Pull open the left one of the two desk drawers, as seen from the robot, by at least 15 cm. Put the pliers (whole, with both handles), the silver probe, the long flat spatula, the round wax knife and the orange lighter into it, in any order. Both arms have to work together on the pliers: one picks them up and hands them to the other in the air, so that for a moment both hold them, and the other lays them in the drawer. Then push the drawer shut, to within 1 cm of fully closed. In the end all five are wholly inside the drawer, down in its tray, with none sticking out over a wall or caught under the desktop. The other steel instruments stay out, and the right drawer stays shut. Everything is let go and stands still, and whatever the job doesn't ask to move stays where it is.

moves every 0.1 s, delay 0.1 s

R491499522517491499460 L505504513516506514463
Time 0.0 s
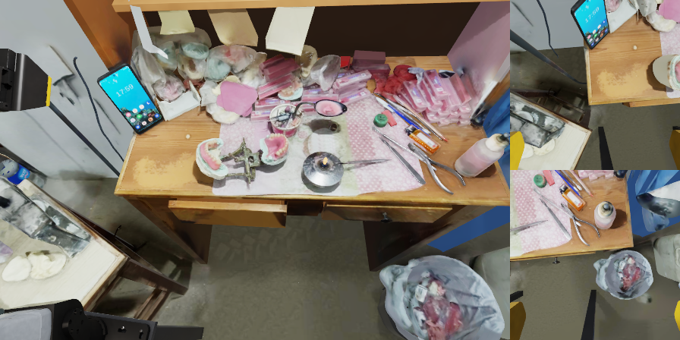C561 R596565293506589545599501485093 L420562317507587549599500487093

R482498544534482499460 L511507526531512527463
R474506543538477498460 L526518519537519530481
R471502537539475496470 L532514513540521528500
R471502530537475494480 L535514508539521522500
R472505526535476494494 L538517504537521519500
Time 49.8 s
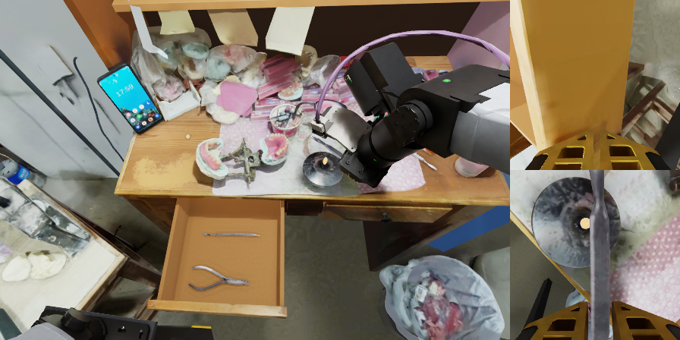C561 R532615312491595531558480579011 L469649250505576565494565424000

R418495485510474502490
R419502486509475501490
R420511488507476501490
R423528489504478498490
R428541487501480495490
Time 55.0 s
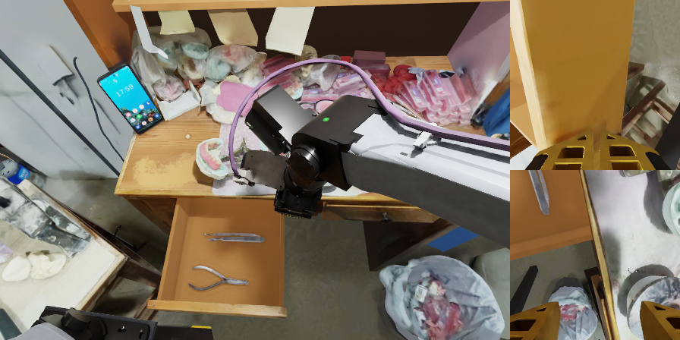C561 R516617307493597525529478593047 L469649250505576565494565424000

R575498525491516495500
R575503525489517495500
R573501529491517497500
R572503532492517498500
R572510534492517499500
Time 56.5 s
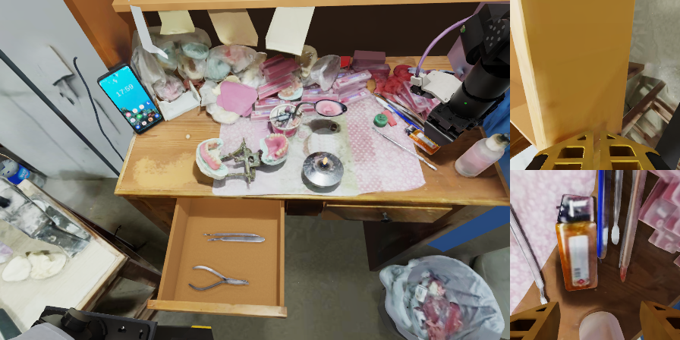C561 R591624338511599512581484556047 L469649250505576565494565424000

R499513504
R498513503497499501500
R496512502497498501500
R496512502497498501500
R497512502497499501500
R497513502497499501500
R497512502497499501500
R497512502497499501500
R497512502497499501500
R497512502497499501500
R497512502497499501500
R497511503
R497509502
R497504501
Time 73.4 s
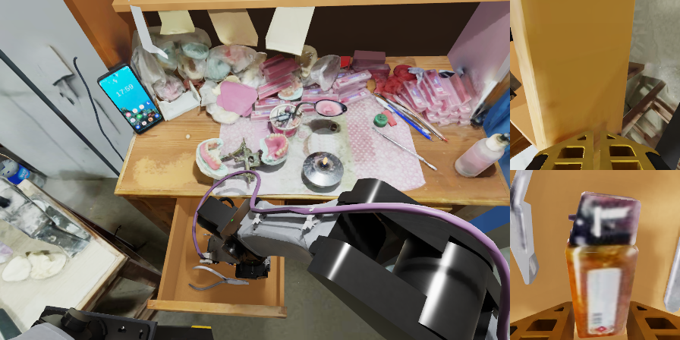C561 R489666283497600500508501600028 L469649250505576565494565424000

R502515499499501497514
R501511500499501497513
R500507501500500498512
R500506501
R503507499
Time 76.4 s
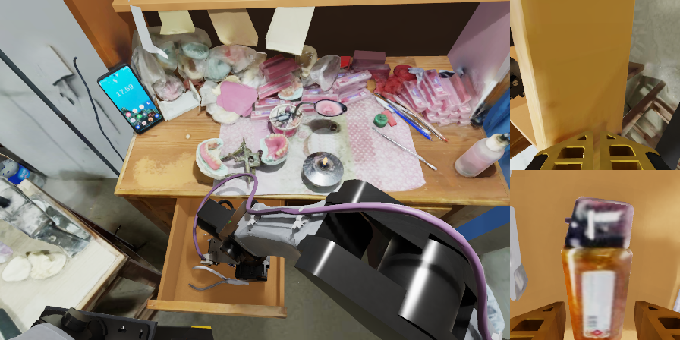C561 R490669283499600500507500600040 L469649250505576565494565424000

R515422485503497505500
R503399493507495511500
R503395505509497513500
R511405510508499512500
R531429519504503506484
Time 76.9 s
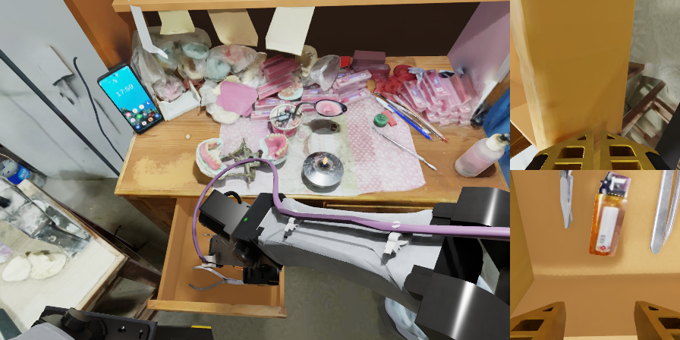C561 R494642279491599505505495600040 L469649250505576565494565424000

R548447528501508502484
R559458540500514499491
R561461545500516499500
R560466545499516499500
R559468546498516499500
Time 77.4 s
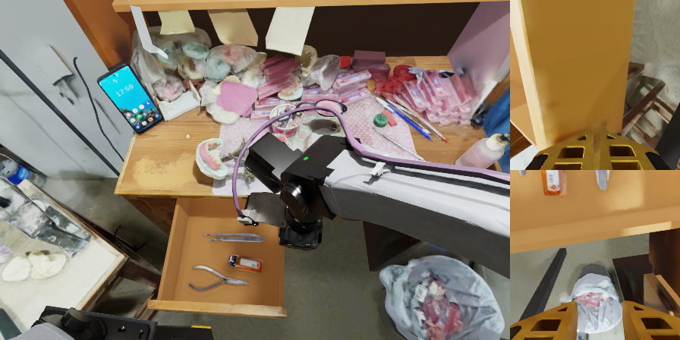C561 R517633293498600502525498597025 L469649250505576565494565424000

R558468548499516500500
R559473547498516500500
R560479547497515500500
R560483548498515500500
R560482551501515501500
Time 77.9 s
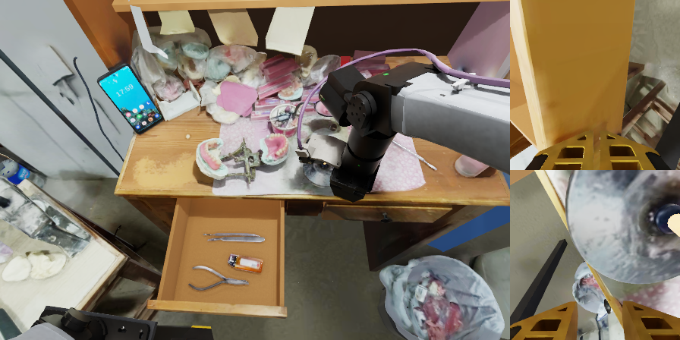C561 R542627314500600499551501586025 L469649250505576565494565424000

R559480554505515503500
R561479553508515503500
R562479551510515502500
R555484542509513502500
R546489536507510501500
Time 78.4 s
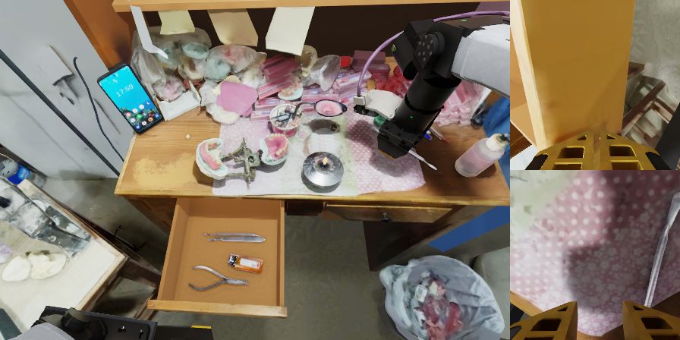C561 R568625334499600505571497571024 L469649250505576565494565424000

R528501525504506501500
R513510518502503501500
R504505511
R501495511504500501500
R501485513507500502500
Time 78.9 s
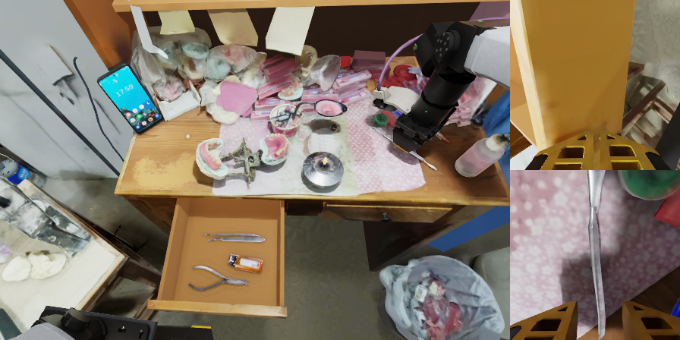C561 R574633337500600501575500566024 L469649250505576565494565424000

R501482514508500502500
R500482513508500502500
R498482512507499501500
R498482511507499502500
R499482512507500502500
R500482512507500502500
R499482511507500501500
R499482511507500501500
R499482512507500502500
R500482511507500502500
R500482512507500502500
R499482512507499501500
R499482511507499501500
R500482511507500502500
R501482512507500502500
R500482512507500501500
R499482511507500502500
R500500500500500500500
R500500500
hold
R501496501
R500492502
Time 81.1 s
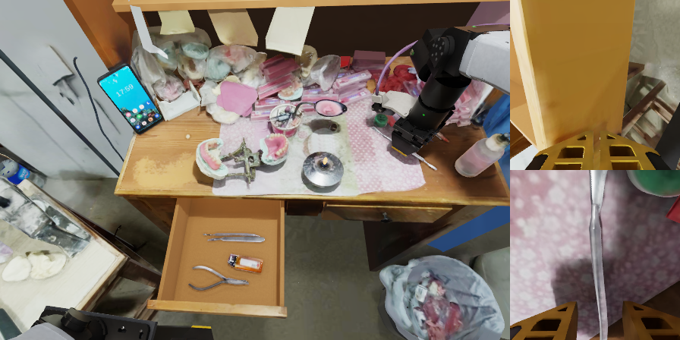C561 R575635336500600499575501566024 L469649250505576565494565424000

R500486507505500502500
R500481511508500503500
R499478514509499504500
R497475517511499505500
R496472519512499504500
R496470520513498505500
R496467520513498505500
R497465520514498505500
R497462520514499505500
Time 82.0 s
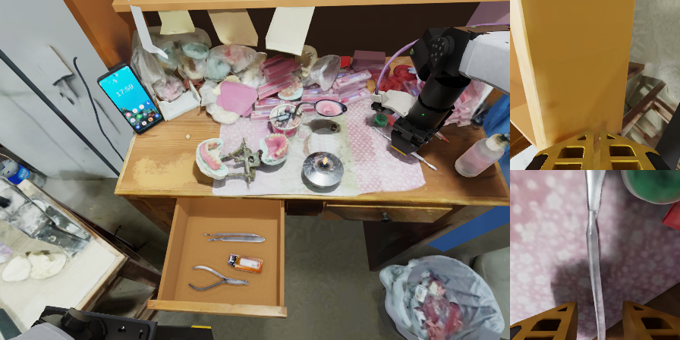C561 R574635337500600500575500567024 L469649250505576565494565424000

R498460521515499504500
R498460520515499504500
R498460520515499504500
R498460519514499504500
R498460518514499504500
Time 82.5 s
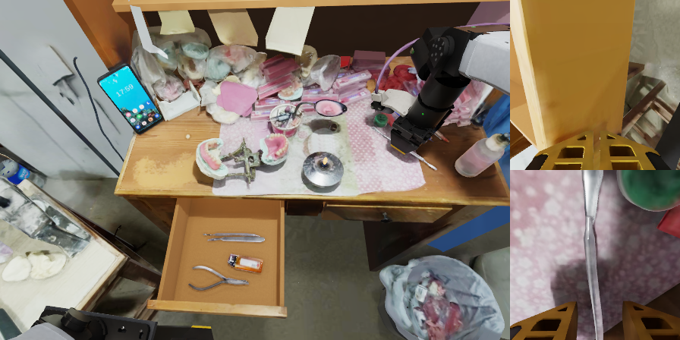C561 R574635338500600501574499567024 L469649250505576565494565424000

R500464513511499503500
R501467508508500501500
R501467508509500501500
R500467508509500501500
R500467508509500502500
R500467508509500502500
R500467508509500502500
R500467508509500502500
R500467508509500502500
R500469508508500502500
R500475506507500501500
R500484504504500501500
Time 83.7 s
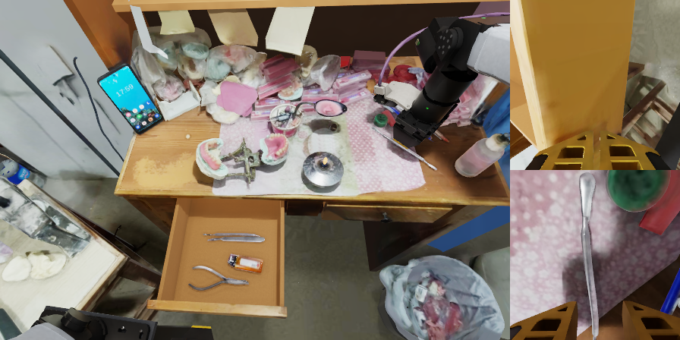C561 R574629339500600507574496567024 L469649250505576565494565424000

R501492503
R500494503
R500494503
R500494503
R501494503
R500494503
R500494503
R500494503
R500494503
R500494503
R500494503
R500496502
R500499501500500500500
R500500500
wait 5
R501510496497500500500
R502520492494501500500
R503526490492501500500
R504533487490501500500
R503536486489501500500
R502540485488501500500
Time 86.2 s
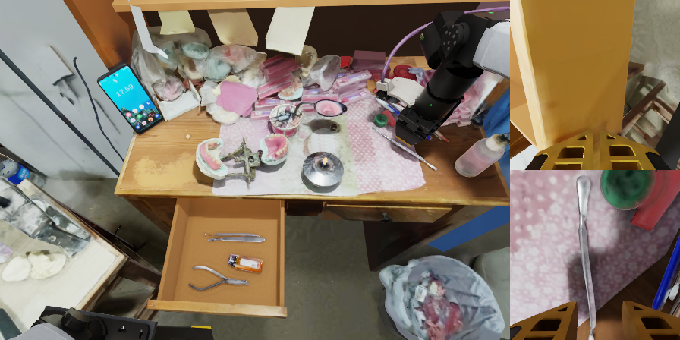C561 R575629339500600507575496566024 L469649250505576565494565424000

R501541485488500500500
R501540485488500500500
R499538486489500500500
R498536487490500500500
R498532488491500500500
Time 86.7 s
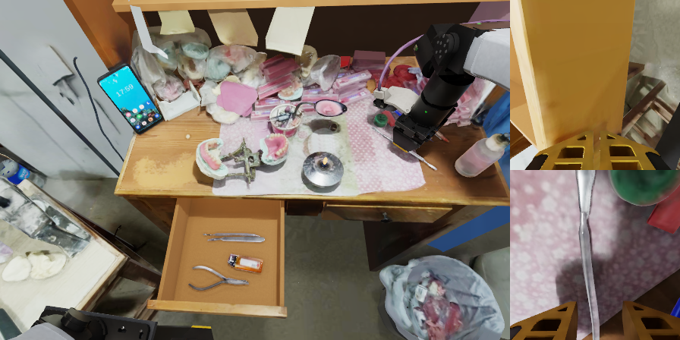C561 R575634338500600502575499566024 L469649250505576565494565424000

R498529489491500500500
R498527489492500500476
R498526490492500500476
R498525490493499500492
R499525490493499500500
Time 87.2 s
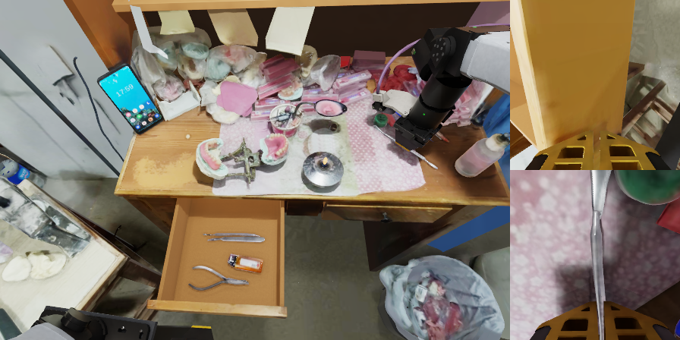C561 R575635338499600500575500566000 L469649250505576565494565424000

R499525490493500500500
R499525490493500500500
R499523491493500500500
R499522491494500500500
R499522491494500500500
R499522491494500500500
R499511494496500500500
R499501496499500500500
R499489498502500500500
R499479499505500500500
R499465502509500500500
R499453506512500500500
R499461506510500500500
R499477503506500500500
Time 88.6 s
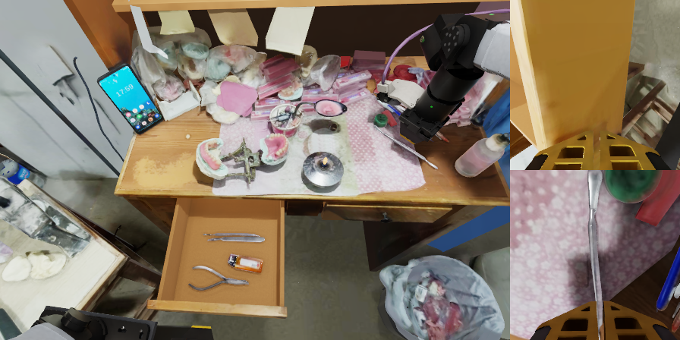C561 R575625339500600509575494566000 L469649250505576565494565424000

R499490501
R499495501
R499497500
R498498500
R499498500
R499498500
R499498500
R499498500
R499498500
R499498500
R499498500
R499498500
R499498501
R499497502
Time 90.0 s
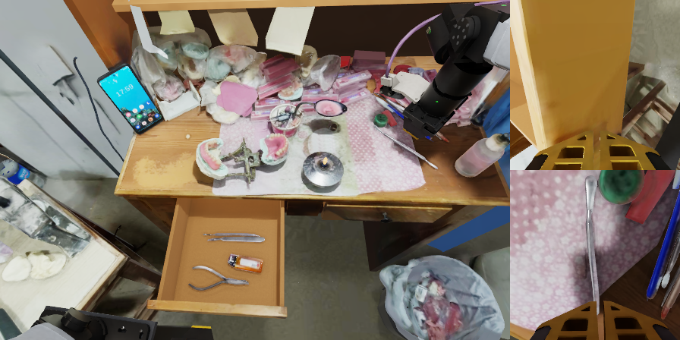C561 R575624339500600510575494566000 L469649250505576565494565424000

R499497502
R499497502
R499497502
R499504503500499500524
R499511504498500500524
R499516504497500500517
R499521504496500500500
R499527503494500500500
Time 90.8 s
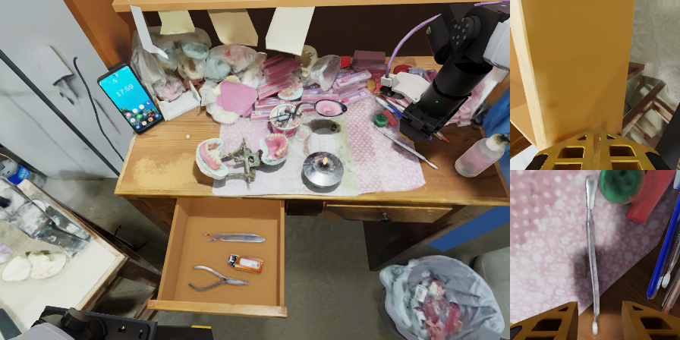C561 R575624339500600510575494566024 L469649250505576565494565424000

R500532503493500500500
R500533502493500500500
R500531500493500500500
R500528500494500500500
R500527500494500500500
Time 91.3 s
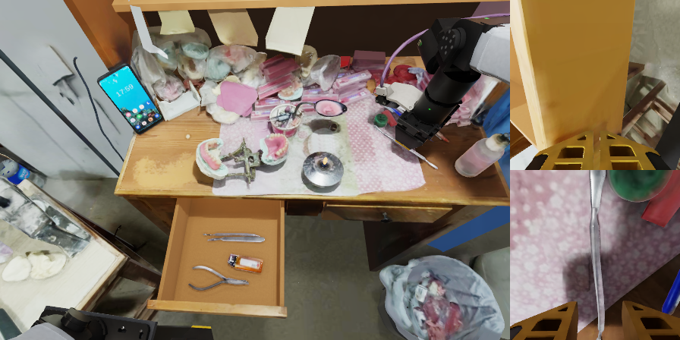C561 R575631338499600503575498566024 L469649250505576565494565424000

R500529498493500500500
R501531496492500500500
R501530497493500500500
R501529497493500500500
R500524498494500500500
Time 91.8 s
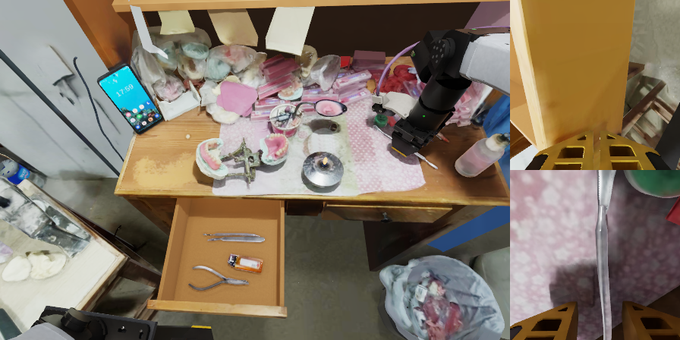C561 R575636337499600499575501566024 L469649250505576565494565424000

R500522499495500500500
R501522499495500500476
R500521499495500500476
R501522499495500500492
R501522498495500500500
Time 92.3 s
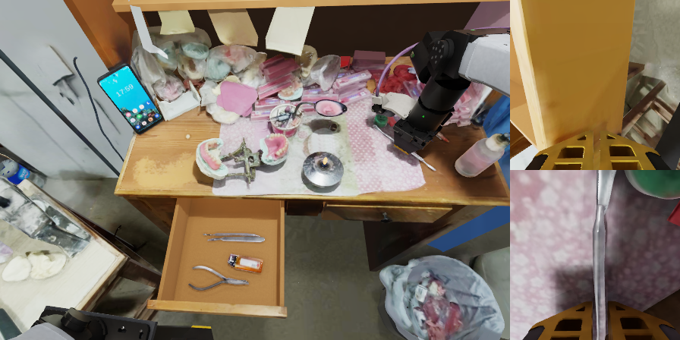C561 R575636337499600499575501566005 L469649250505576565494565424000

R501522498495500500500
R500522498495500500500
R500520498495500500496
R500519498495500500496
R501519498496500500496
R501519498496500500496
R500508501498500500496
R500497503501500500496
R501486505504500500496
R500475506507500500496
R501461510511500500496
R500450512514500500496
R500463509510500500496
R500480506506500500496
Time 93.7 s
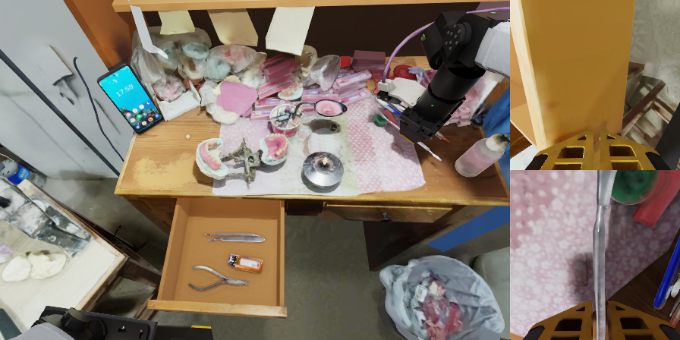C561 R575624339499599510575494566005 L469649250505576565494565424000

R500495504
R500499503
R500501503
R500502503
R500502503
R500502503
R500502502
R500502502
R500502502
R501502502
R501502502
R500502502
R500502502
R501502502
R500502502
R500502502
R501502502
R476488495505496501496
R452474488511492501496
R433465479513488502496
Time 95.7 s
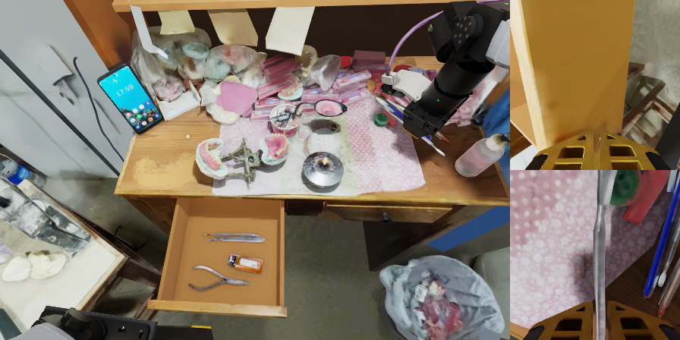C561 R572623336499599511574493567005 L469649250505576565494565424000

R421459478515485503496
R422470478513485504496
R427486475509486504496
R428498472505485504496
R425500471505484504496
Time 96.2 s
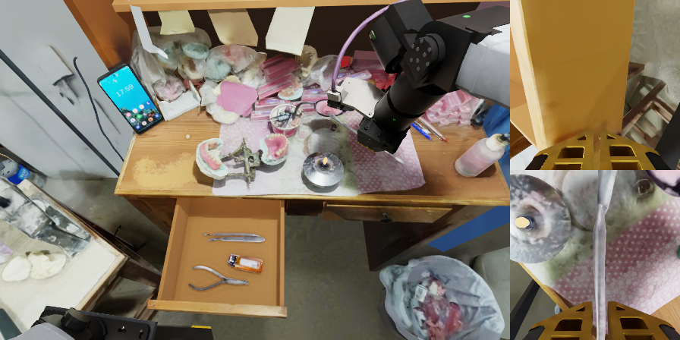C561 R540612323492597522554486583005 L469649250505576565494565424000

R423498471506484505496
R422495471507484506496
R421495473507484507496
R420498475506485507496
R423508475504486506496
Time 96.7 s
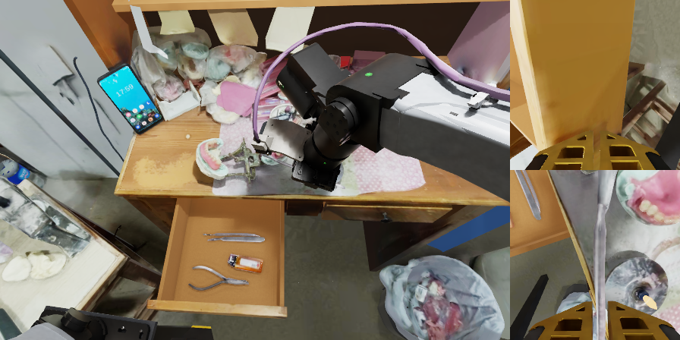C561 R510612308482596522531484594005 L469649250505576565494565424000

R423518476502487505496
R426536479499489502496
R429549479496491499496
R441560482495493496496
R450565485494495495496
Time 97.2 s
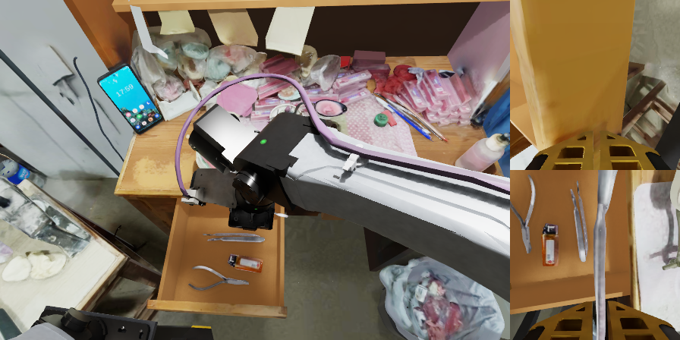C561 R484624295480597515512487598005 L469649250505576565494565424000

R466571494494498493496
R475577501493500492496
R483581505493501491496
R487583505494502491496
R493570501494500492496
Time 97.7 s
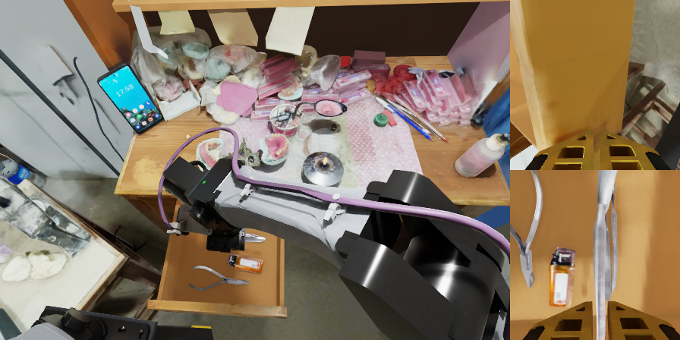C561 R477652294492600505508496600005 L469649250505576565494565424000

R498557498495499492496
R499540499496500495496
R498530501498500497496
R500527499498500497496
R500528499497500497496
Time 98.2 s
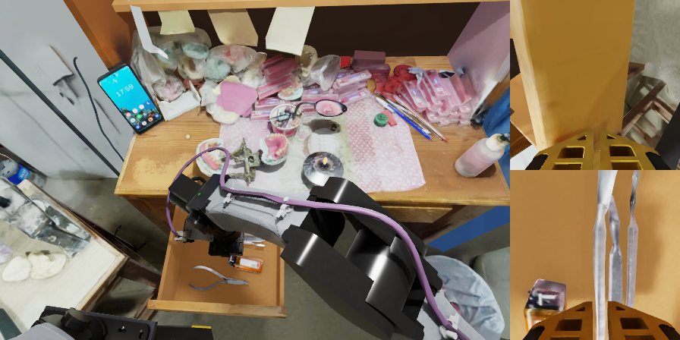C561 R477664294497600501508499600005 L469649250505576565494565424000

R500526498498500497514
R501522498498500497510
R501518497498500497507
R501517498498500498500
R502517497498500497500
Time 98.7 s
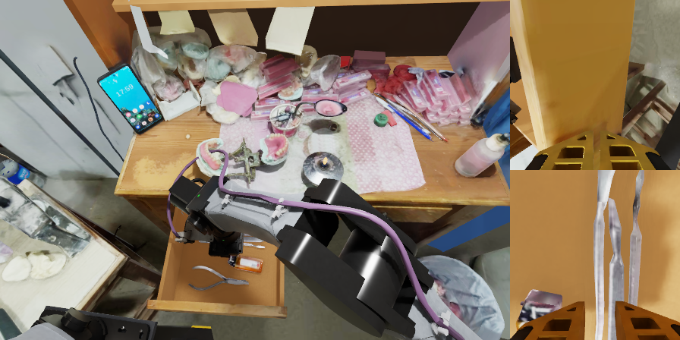C561 R476666294497600501508499600015 L469649250505576565494565424000

R503519496498500497500
R503519496498500497500
R503519496498500497500
R503519496498500497500
R504518496498500497500
R505515496498500497500
R503509497
